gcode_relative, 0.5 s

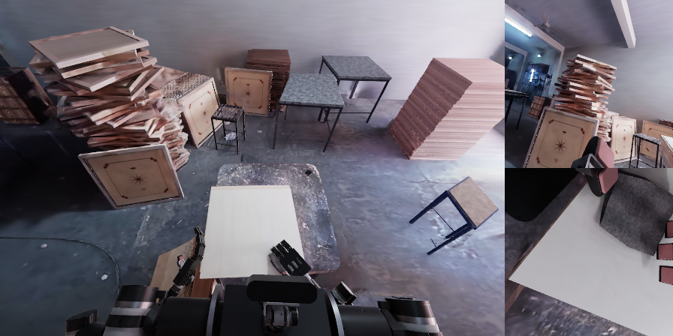R 315 -116 96, 3 82 -58, 97 -16 -17, 95, tips -35 86 165, 23 191 212, 9 214 185, 11 232 155. L 354 479 146, 79 2 -61, -61 1 -79, 122, tips -34 -91 164, 69 -223 214, 64 -250 188, 62 -267 155. Camera -63 69 1344, 67 2 -74, 4 -100 1

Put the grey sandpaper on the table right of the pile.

T1 G91 G1 X-0.2 Y0.6 Z7.8 A-0.1 B-0.2 C0.1 S95.2
T1 M100 (index) 0.6 0.1 0.0
T1 M100 (middle) 3.8 1.3 0.8
T1 M100 (ring) 1.5 1.5 1.1
